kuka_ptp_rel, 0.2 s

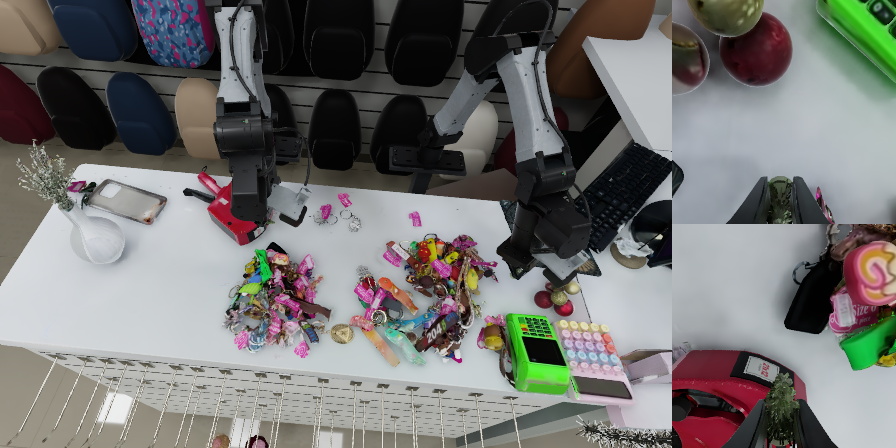R joints 12 105 86 -74 -1 -68, 322 -162 108, -4 0 -100, 98 -18 -4, 15. L joints 20 106 72 -40 -8 -21, 365 391 52, 22 23 -95, 68 -73 -2, 12. Camera 766 3 748, -57 -1 -82, -8 100 4

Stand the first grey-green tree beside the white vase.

R: PTP_REL {A1 -11.31, A2 -5.35, A3 -6.24, A4 3.95, A5 -5.63, A6 1.45}
R: GRIP(0.0)
L: PTP_REL {A1 -3.06, A2 -4.19, A3 -0.02, A4 -3.48, A5 1.10, A6 3.13}
L: GRIP(0.0)
